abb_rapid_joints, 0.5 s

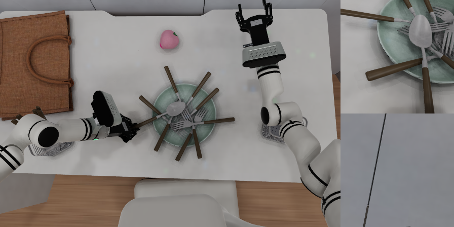R joints 40 116 -124 -22 59 -43 -18, 600 -203 180, 99 12 -5, 13 -96 24, 62. L joints -18 -82 133 87 -79 -42 42, 274 159 35, 13 -47 -87, -91 -42 8, 13. Camera 158 -9 889, 18 6 -98, -1 -100 -6
T_ROB_R: MoveAbsJ [39.8,116.5,-123.7,-22.5,59.0,-42.6,-18.3], vmax, fine, tool0;
T_ROB_R: g_MoveTo 62.0;
T_ROB_L: MoveAbsJ [-18.4,-81.7,133.2,87.3,-78.9,-42.3,42.3], vmax, fine, tool0;
T_ROB_L: g_MoveTo 13.2;

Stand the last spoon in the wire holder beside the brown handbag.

T_ROB_L: MoveAbsJ [-19.2,-76.3,131.1,95.3,-79.1,-45.5,36.4], vmax, fine, tool0;
T_ROB_L: g_MoveTo 0.0;
